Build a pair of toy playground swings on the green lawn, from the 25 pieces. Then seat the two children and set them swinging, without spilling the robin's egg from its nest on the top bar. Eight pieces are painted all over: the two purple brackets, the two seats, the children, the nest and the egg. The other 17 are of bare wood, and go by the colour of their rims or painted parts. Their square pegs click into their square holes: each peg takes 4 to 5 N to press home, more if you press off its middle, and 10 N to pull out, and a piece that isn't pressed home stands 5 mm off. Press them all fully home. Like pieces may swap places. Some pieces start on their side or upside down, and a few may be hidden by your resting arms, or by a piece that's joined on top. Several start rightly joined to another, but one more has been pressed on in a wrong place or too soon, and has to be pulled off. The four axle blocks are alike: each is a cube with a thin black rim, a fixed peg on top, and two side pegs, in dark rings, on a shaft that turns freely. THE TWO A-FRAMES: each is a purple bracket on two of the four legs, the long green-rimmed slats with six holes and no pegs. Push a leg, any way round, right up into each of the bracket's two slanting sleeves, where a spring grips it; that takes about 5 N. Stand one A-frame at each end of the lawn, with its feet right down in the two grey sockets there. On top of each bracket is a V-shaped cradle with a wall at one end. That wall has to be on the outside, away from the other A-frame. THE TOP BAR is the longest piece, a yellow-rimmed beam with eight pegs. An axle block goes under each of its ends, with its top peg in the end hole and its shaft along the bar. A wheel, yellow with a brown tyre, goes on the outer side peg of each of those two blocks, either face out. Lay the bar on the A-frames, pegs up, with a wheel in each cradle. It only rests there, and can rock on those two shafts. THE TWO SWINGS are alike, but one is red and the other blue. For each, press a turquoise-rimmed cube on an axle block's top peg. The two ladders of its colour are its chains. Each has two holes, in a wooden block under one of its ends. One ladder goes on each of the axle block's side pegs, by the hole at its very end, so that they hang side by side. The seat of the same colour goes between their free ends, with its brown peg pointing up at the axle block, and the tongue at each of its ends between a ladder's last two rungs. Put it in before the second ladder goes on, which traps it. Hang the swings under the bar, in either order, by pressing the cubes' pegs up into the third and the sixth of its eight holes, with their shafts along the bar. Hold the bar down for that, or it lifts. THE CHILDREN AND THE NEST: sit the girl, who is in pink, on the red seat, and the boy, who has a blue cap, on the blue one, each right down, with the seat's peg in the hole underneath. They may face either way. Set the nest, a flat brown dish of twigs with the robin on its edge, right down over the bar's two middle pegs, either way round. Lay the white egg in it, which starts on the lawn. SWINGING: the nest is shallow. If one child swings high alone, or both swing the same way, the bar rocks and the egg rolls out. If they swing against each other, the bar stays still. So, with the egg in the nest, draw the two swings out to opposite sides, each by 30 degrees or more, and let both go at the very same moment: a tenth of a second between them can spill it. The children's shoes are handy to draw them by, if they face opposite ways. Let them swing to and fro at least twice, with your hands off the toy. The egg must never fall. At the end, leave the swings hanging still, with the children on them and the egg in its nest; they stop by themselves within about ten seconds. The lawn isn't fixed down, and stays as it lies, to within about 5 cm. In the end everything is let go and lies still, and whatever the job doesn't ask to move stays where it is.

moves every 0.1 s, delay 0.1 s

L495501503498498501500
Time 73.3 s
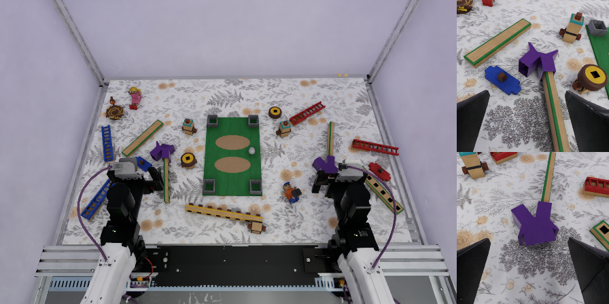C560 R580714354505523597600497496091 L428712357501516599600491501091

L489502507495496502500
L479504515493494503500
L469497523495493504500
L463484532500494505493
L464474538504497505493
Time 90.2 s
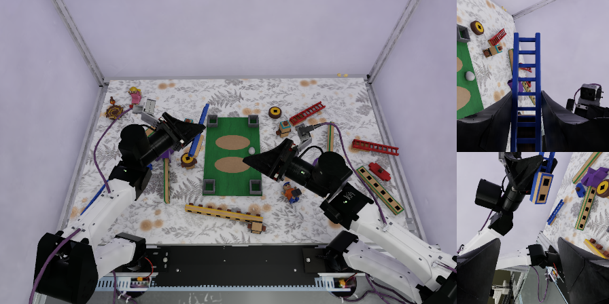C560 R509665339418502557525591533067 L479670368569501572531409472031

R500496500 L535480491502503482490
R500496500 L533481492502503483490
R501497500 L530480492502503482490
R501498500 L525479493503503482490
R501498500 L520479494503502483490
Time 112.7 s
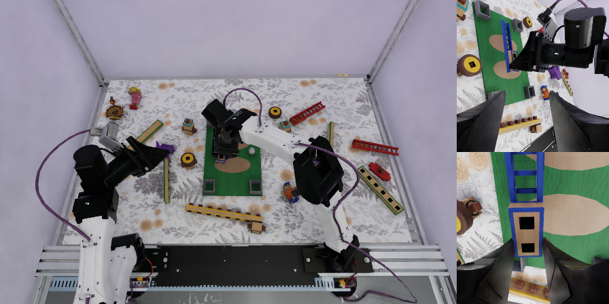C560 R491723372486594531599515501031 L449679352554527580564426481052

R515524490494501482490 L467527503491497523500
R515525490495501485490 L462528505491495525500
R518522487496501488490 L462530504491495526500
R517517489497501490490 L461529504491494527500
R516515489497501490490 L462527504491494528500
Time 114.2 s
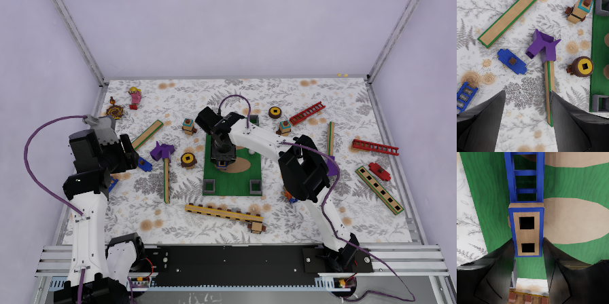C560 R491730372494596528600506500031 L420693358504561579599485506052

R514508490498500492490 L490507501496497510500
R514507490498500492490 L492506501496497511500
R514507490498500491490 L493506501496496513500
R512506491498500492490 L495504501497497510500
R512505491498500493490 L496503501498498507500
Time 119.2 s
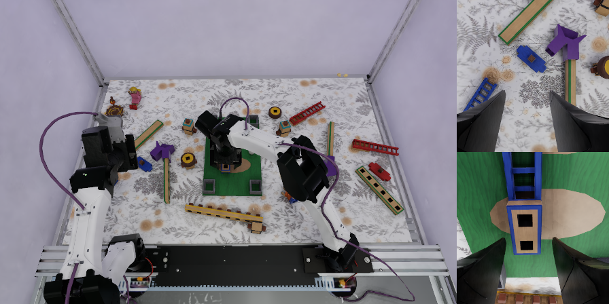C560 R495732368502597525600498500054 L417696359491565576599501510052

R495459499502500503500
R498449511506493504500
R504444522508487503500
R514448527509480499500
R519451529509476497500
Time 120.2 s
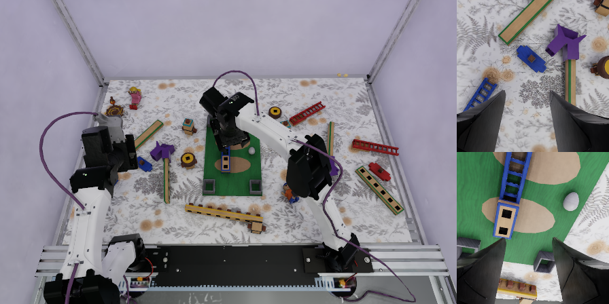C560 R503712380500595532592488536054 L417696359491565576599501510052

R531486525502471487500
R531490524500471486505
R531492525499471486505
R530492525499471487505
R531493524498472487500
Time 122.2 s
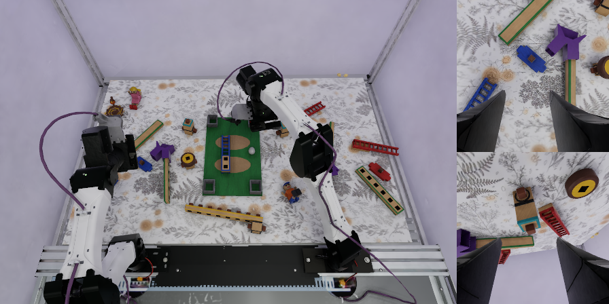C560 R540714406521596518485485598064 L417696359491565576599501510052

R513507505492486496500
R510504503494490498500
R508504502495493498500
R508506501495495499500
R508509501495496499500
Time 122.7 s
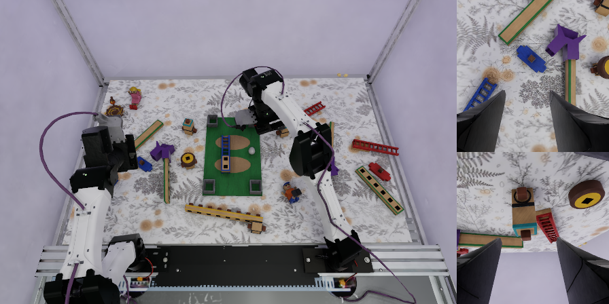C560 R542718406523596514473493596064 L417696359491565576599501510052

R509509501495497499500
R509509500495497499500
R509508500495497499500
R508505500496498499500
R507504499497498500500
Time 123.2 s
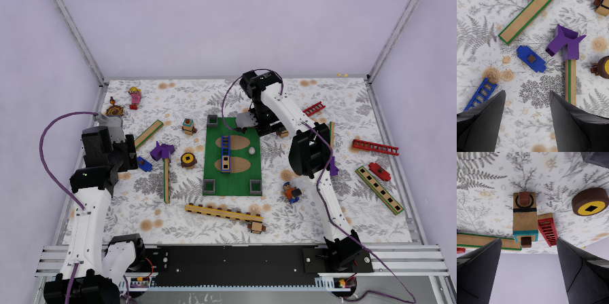C560 R543720406524596512470496595064 L417696359491565576599501510052

R507503499497499500500
R507502500
R506498501
R505498502
R506498502
R506498502
R505498502
R505498502
R505498502
R505498502
R505498502
R505498502
R505498502
R505498502
R505498502
R506498502
R506498502
R505498502
R505498502
R505498502
R506498502
R505498502
R505498502
R505498502
R505498502
R506498502
R505498502
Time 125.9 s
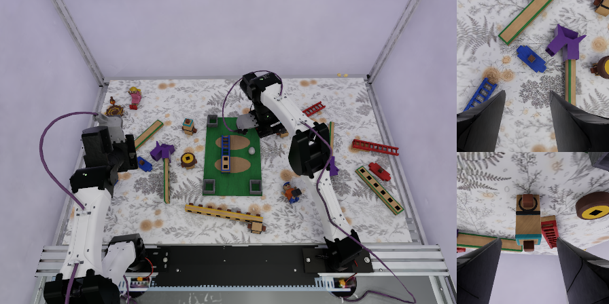C560 R544721406525596510470498595064 L417696359491565576599501510052

R503499501
hold
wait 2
R502506501499501501500
R504513501498503501500
R506521501498503501500
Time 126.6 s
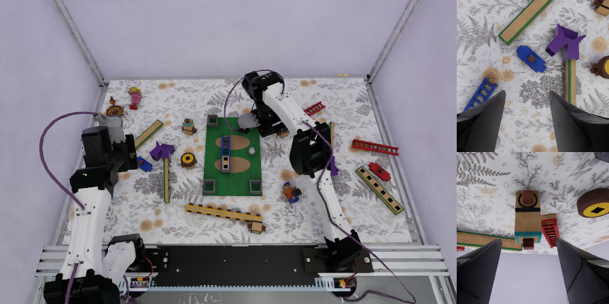C560 R545721406526596510470498595064 L417696359491565576599501510052

R506527501498503501500
R505528501498503501500
R501521503500502502500
R499516504501502503500
R499517502500502502500
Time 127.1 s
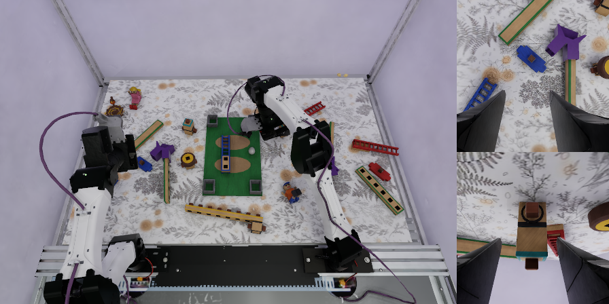C560 R548728406527596507472501596064 L417696359491565576599501510052

R499517501
R499517501
R500517500
R501517499
R501516499
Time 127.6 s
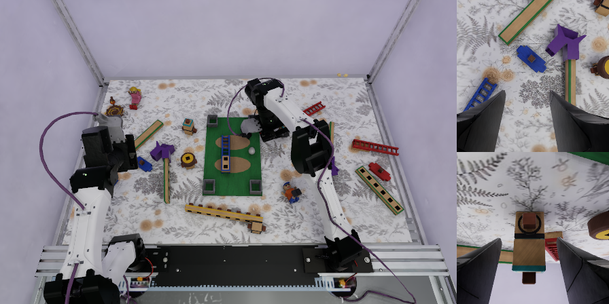C560 R548731407527596507472501596064 L417696359491565576599501510052

R500513499
R499509500
R499507500
R499507500
R499507499
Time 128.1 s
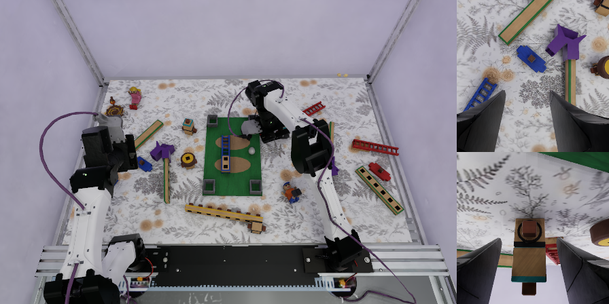C560 R548733407527596507472501596064 L417696359491565576599501510052

R499507499
R500507499
R500507499
R500507499
R499507498
R499506498
R499506498
R500505498
R500505499
R500505498
R499505498
R499504498
R499504499
R499504498
R499504498
R499504499
R499504499
R499504498
R499504499
R499504499
R499504498
R499504499
R499504499
R499504498
R499504499
R499504499
R499504498
R499504499
R499504499
R499504498
R499504499
R499504498
R499504498
R499504498
R499504498
R499504498
R499504498
R499504499
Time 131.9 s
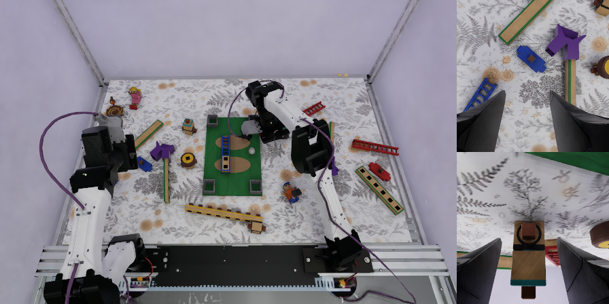C560 R548734407526596506473501596064 L417696359491565576599501510052

R500503499
hold
hold
hold
R500500500501500501460
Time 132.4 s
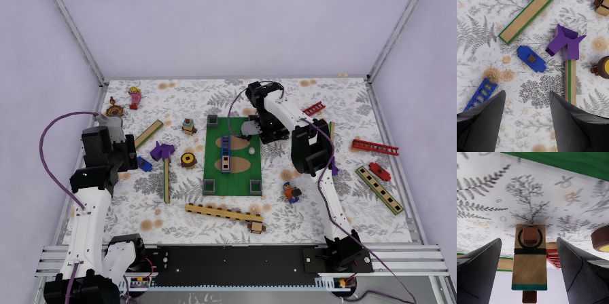C560 R548735406526596506473501596064 L417696359491565576599501510052

R501500500501501501460
R500499500501500501460
R499494503502500501469
R500493502501500500469
R500493502501500500469
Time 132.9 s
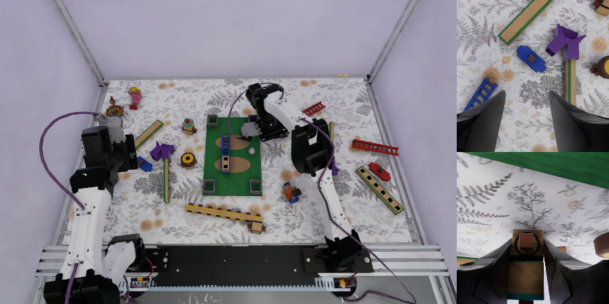C560 R548736406526596505473502596032 L417696359491565576599501510052

R500493502
R499493503
R499493503
R499493503
R499493503
R499494503
R499494503
R500495502
R500496501
R500496501
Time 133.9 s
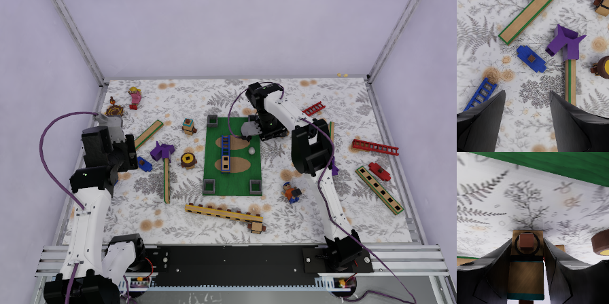C560 R548736407525597506473501596032 L417696359491565576599501510052

R500496501
R500496501
R500496501
R500496501
R500496501
R500497500
R501498499
R501499499
hold
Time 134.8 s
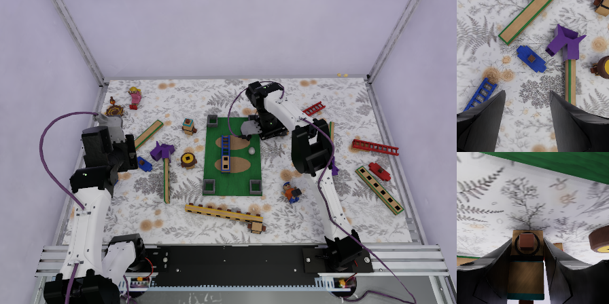C560 R547735407525597507473500596032 L417696359491565576599501510052

R501499499
R501499499
R501491499
R501484499
R500472499501502501490
R501466498502503503490
R498468493505508507490
R495471490507512512490
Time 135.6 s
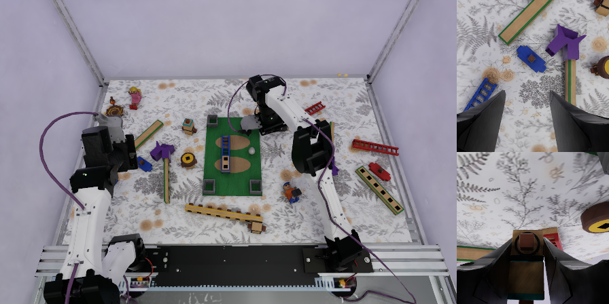C560 R547728408523597508475498597032 L417696359491565576599501510052

R487470488511515516490
R479468490516516519490
R473472493518517521490
R469478494519518521490
R466482495519518522490
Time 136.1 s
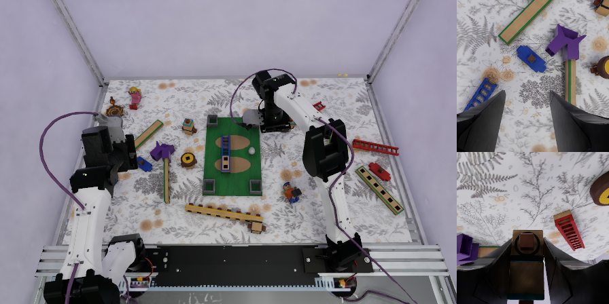C560 R546719401510598515495485599032 L417696359491565576599501510052

R462485494519518522490
R459484493519517523490
R457482494520518523490
R457481494521518524490
R457481494521518524490
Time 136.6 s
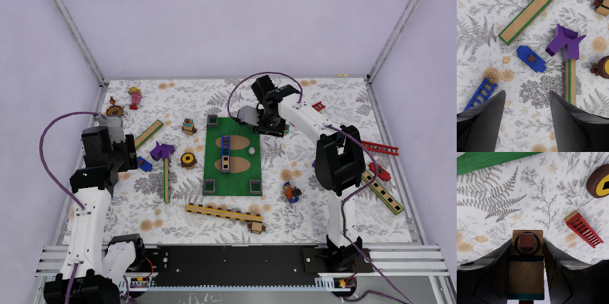C560 R537716394496595531520471593032 L417696359491565576599501510052

R457481494520518524490
R456480495521519524490
R457481495521519524490
R458481494521520524490
R460480495521520524490
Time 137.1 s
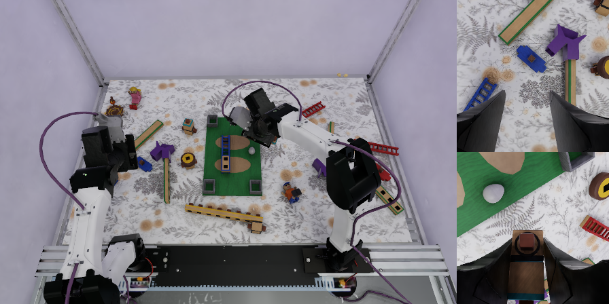C560 R525714386484587547545464582032 L417696359491565576599501510052

R461478496522521524490
R463478496522521525490
R463477495522522525490
R464477496523522525490
R465476496523522526490
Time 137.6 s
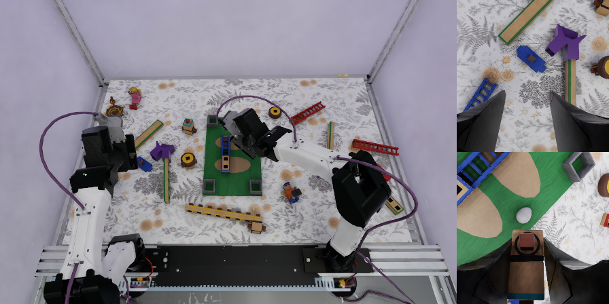C560 R514713379480574565567462564032 L417696359491565576599501510052

R467478496523523526490
R469477496522523526490
R471477496523523527490
R473478496522523527490
R477482496522523527490
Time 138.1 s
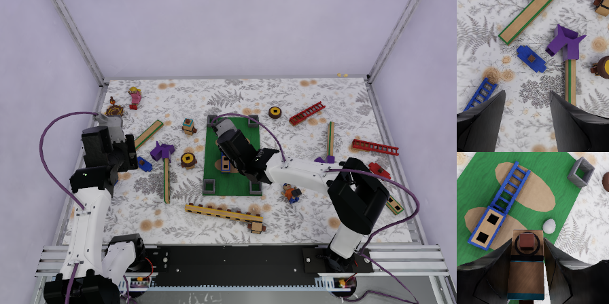C560 R503711374482556581586468541032 L417696359491565576599501510052

R478485496521524527490
R481493497521524526490
R485501496519524525490
R491508498518522523490
R495509499517520522490
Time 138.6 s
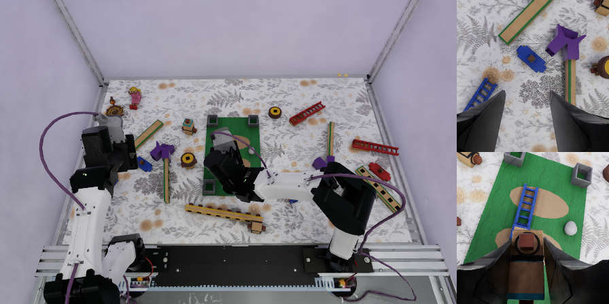C560 R495712371491536593597484516032 L417696359491565576599501510052

R498504501514516519490
R500503501511511515490
R500501501509507511490
R500503500507505509490
R500507498505504506490
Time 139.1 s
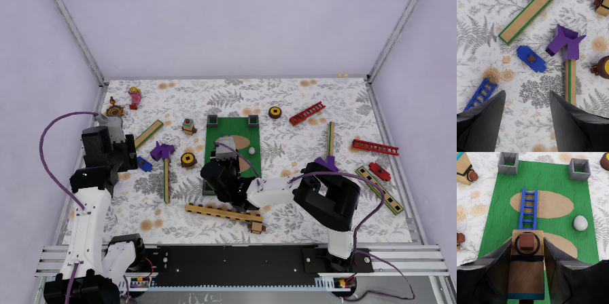C560 R495715372497527596600495504032 L417696359491565576599501510052

R500507497504503505490
R501507497504503504490
R501508496504503504490
R501509496503502504490
R501507496503502503490
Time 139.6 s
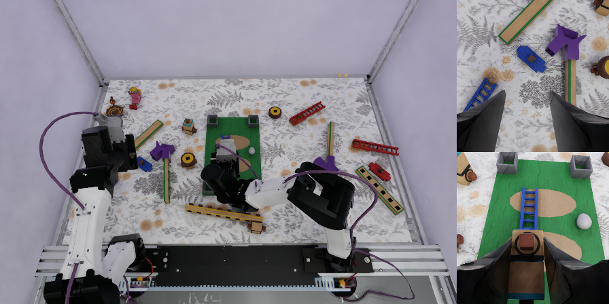C560 R495718372498526597600496503032 L417696359491565576599501510052

R500504496503502504490
R500502496504502504490
R500501496503502504490
R500501496503502503490
R501501496503502503490
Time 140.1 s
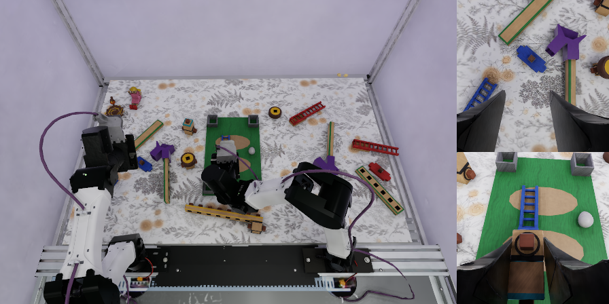C560 R495719372498526597600496503032 L417696359491565576599501510052

R501501496503502503490
R501501496503502503490
R501501496503502503490
R501501496503502503490
R501501496503502503490
R500501496503502502490
R500500498502501502490
hold
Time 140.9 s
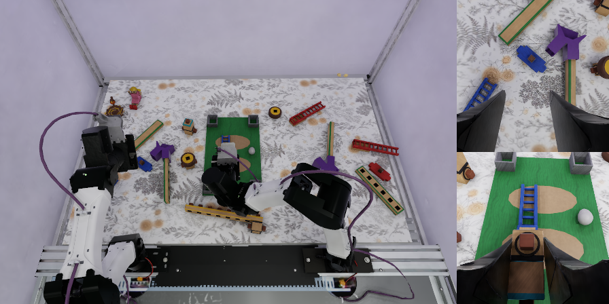C560 R495720371499524597600497502032 L417696359491565576599501510052

hold
hold
hold
R500500500
R499501500500502500490
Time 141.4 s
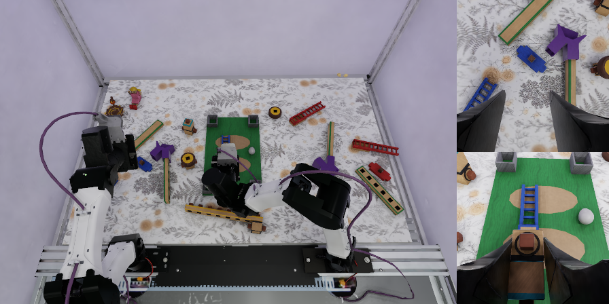C560 R495720371499523597600498502032 L417696359491565576599501510052

R499503500
R498504499499503500490
R494505498499501500490
R490505497498499501490
R491506496498497499490
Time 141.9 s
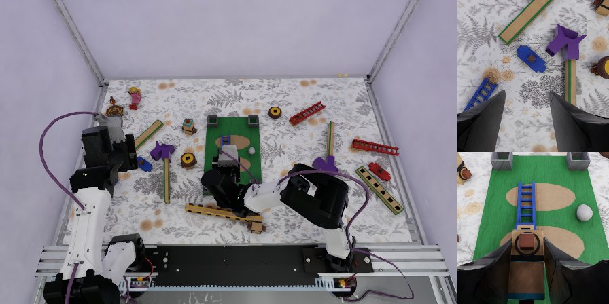C560 R496721370501523597600499499032 L417696359491565576599501510052

R492510494497496497490
R501511498497499494490
R510513501497502491490
R509510503497502493490
R507508505498502495490
R498506502498499497490
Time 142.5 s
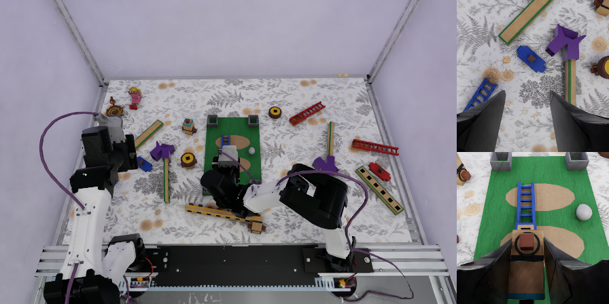C560 R496721370502523597600500498032 L417696359491565576599501510052

R490504498498496500490
R488506496497495499490
R488507495497495499490
R495509497496497497490
R500511499496498494490
R503511501497499494490
R506510502497501493490
R504509503497500495490
R500507502497499496490
R496507499497498497490
R492507497497496498490
R491507497497496498490
R494508498497497497490
R495509497497497496490
R497509499497498496490
R499508501497498496490
R500508501497499496490
R499507501497499497490
R498506501498499497490
R498505501498499497490
R498505501498499497490
R499506502498499497490
R499506502498499497490
R498505502498499497490
R498506501498499497490
R498506501498499497490
R498506501498499497490
R499506502498499497490
R498506502498499497490
R499501500499499499490
R500496499500500500490
R498496500498499500490
R497495502496499499490
R497496502496499499490
R497497501496498499490
R496497500497498500490
R496497499497498500490
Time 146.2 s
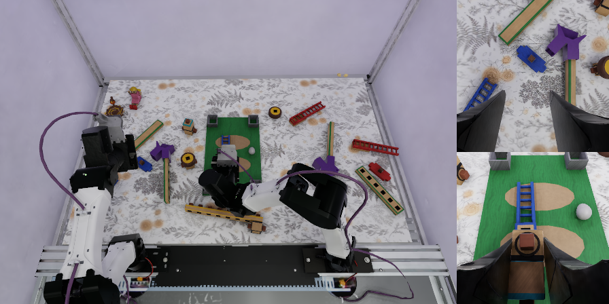C560 R495721371503524597600499497032 L417696359491565576599501510052

R496497499497497500490
R496497499497497500490
R497497500498497500490
R496497499498497500490
R496497499498497500490
R496497499498497500490
R497497500498497500490
R497497500498498500490
R496497500498497500490
R496497499498497500490
R496497499498497500490
R496497499498497500490
R496497499498497500490
R496497499498497500490
R496497499498498500490
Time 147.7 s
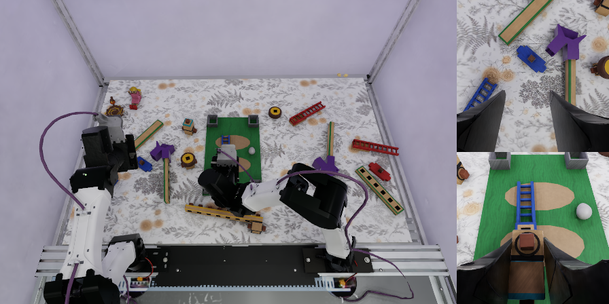C560 R495721370503525597600498498032 L417696359491565576599501510052

R497497500
R498497501
R499497501
R499497501
R499497501
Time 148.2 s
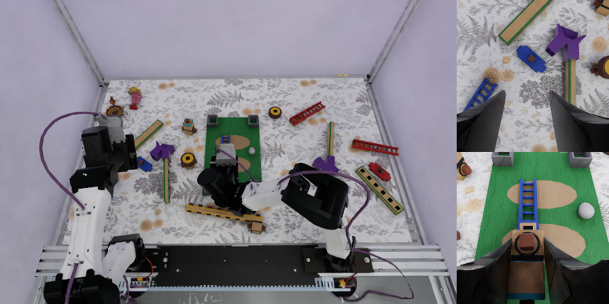C560 R495721370502527596600497499032 L417696359491565576599501510052

R499497501
R500497501
R500497501
R500497501
R500497501
R500497501
R500497501
R500497501
R500497501
R500497501
R500497501
R500497501
R500498501
R500497501
R500498501
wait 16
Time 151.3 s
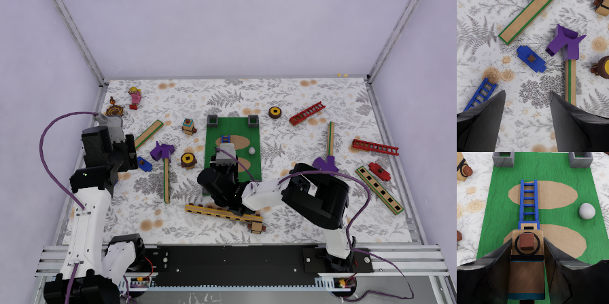C560 R494721370501527596600498499032 L417696359491565576599501510052

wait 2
R500500499501502500490
R499500498503504500490
R496502498502503501490
R494507496501501501490
R497515494499500498490
R500521491497499495490
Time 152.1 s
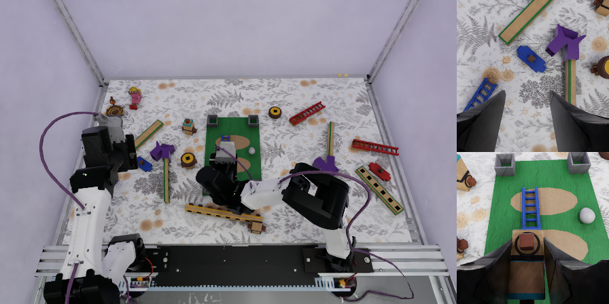C560 R493718371503524597600502496032 L417696359491565576599501510052

R509523494497502491490
R518525497497504489490
R517522499498504490490
R513519501499504493490
R502518497498500496490
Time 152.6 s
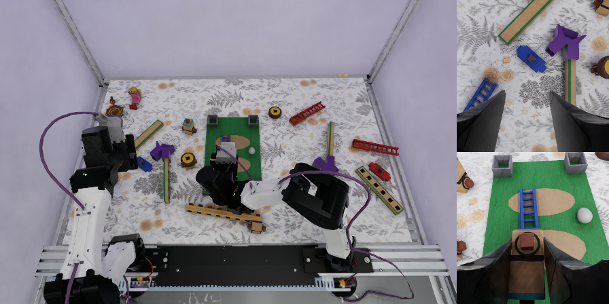C560 R494718371505523597600501495032 L417696359491565576599501510052

R494517494498497499490
R492518492497496498490
R491520490497495497490
R499523493496497494490
R505525495496499492490
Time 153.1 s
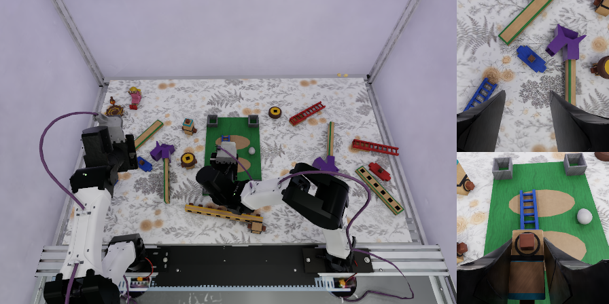C560 R494717372505523597600503494031 L417696359491565576599501510052

R509525496496500491490
R511524497496501491490
R508523497497501492490
R504521496497500494490
R500521494497499495490
R497520493497497495490
R496520492497497496490
R498522492497497495490
R500522493496498494490
R502522495496499494490
R505523496496500493490
R505523497496500493490
R504521497497499494490
R502519496497499495490
R502519495497499494490
R501519495497499494490
R502519495497499494490
R502519495497499494490
R502519495497499494490
R502519495497499494490
R502519495497499494490
R502518496498499495490
R503514497498500496490
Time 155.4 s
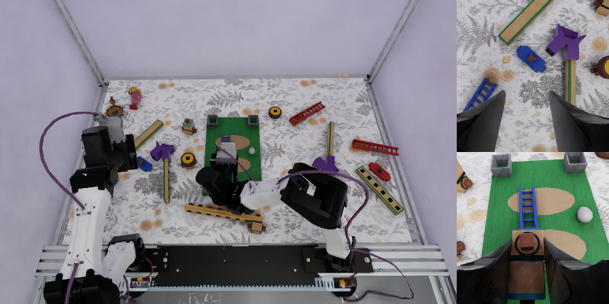C560 R495720371506524597600500494031 L417696359491565576599501510052

R503509498499500497490
R502505498
R502504498
R502504498
R502504498
R502504498
R502504498
R502504498
R502504498
R502504498
R502504498
R502504498
R502504499
R502504499
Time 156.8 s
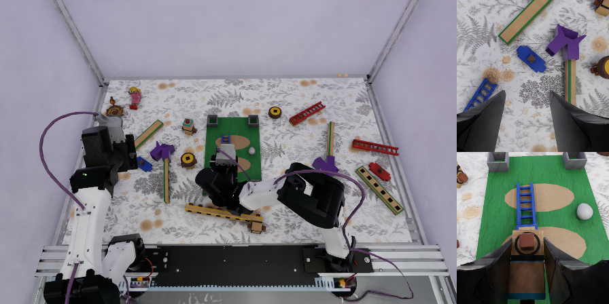C560 R495721371506524597600499494031 L417696359491565576599501510052

R502504499
R502504499
R501500499
R500496499500500500490
R499496497
R497496495498500500490
R496496494
R496497495
R497498497
R497497498
R497497498
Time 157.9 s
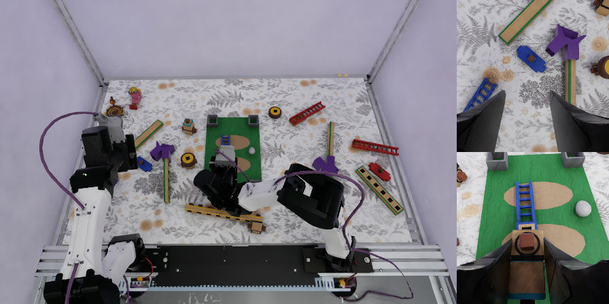C560 R495721370508524597600499492031 L417696359491565576599501510052

R497497498
R497497498
R497497498
R497497498
R497498498
